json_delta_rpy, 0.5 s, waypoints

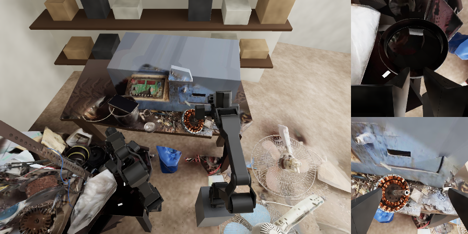R 348 -151 279, 77 0 -64, 0 -100 -1, 86. L 217 310 20, -4 10 -99, 74 -67 -10, 17. Camera -174 36 981, 57 -1 -82, -6 -100 -3

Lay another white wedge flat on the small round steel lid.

{"right": {"position": {"x": 0.0, "y": 0.0, "z": 0.1}, "rotation": {"roll": -0.1, "pitch": 0.0, "yaw": 0.1}}, "left": {"position": {"x": -55.6, "y": 2.8, "z": -4.4}, "rotation": {"roll": -7.8, "pitch": 7.6, "yaw": -33.2}, "grip": 0.21}}
